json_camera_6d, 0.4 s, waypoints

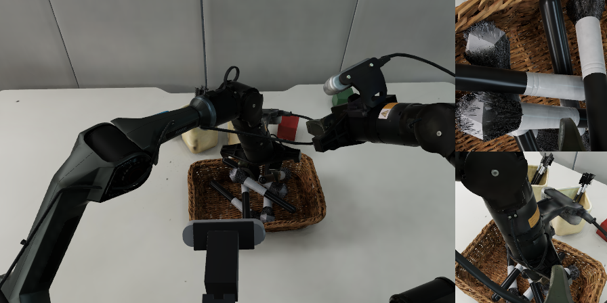R 164 -53 703, -47 -10 88, 81 -43 39, 50. L 84 48 907, 28 63 73, 91 6 -40, 40. Camera 834, 0 -66 -75
{"right": {"position": [0.164, -0.053, 0.703], "rotation": [-0.342, -0.896, -0.284, 0.813, -0.434, 0.388], "gripper": 0.050}, "left": {"position": [0.084, 0.048, 0.907], "rotation": [0.297, -0.777, 0.556, 0.914, 0.062, -0.402], "gripper": 0.040}}

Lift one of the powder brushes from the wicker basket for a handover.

{"right": {"position": [0.164, -0.053, 0.703], "rotation": [-0.339, -0.895, -0.290, 0.815, -0.434, 0.385], "gripper": 0.050}, "left": {"position": [0.090, 0.059, 0.921], "rotation": [0.298, -0.782, 0.548, 0.910, 0.059, -0.411], "gripper": 0.040}}
